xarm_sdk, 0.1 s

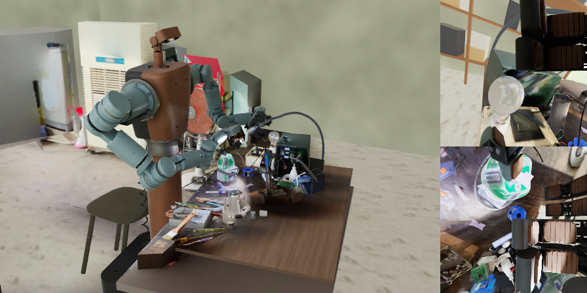R 254 174 131, 23 4 -97, -38 -91 -13, 53, tips -73 -70 111, -84 -132 118, -62 -146 116, -14 -82 62, 5 -92 53. L 366 419 144, 80 2 -60, 32 -86 40, 147, tips -81 47 121, -118 210 87, -92 222 82, -12 82 61, 8 92 53. Camera 862 -1613 842, -32 88 -34, 94 34 0
right.set_servo_cartesian([253.7, 173.5, 131.4, -172.4, -11.4, -24.2])
right.set_gripper_position(310)
right.move_thumb(-73.3, -69.9, 110.6)
right.move_index(-83.6, -131.8, 117.8)
right.move_middle(-61.8, -146.0, 115.6)
right.move_ring(-14.2, -81.9, 62.3)
right.move_little(5.4, -92.1, 53.2)
left.set_servo_cartesian([365.7, 419.2, 143.8, 146.5, -43.7, 45.3])
left.set_gripper_position(848)
left.move_thumb(-80.9, 47.1, 120.7)
left.move_index(-118.1, 210.3, 86.7)
left.move_middle(-92.4, 222.3, 82.1)
left.move_ring(-12.1, 82.3, 61.0)
left.move_little(8.3, 91.6, 52.8)

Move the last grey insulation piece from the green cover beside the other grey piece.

right.set_servo_cartesian([254.8, 175.5, 127.0, -172.8, -11.3, -24.3])
right.set_gripper_position(327)
right.move_thumb(-72.2, -70.1, 110.2)
right.move_ring(-14.1, -81.5, 61.5)
left.set_servo_cartesian([365.7, 421.2, 145.3, 146.4, -43.7, 45.4])
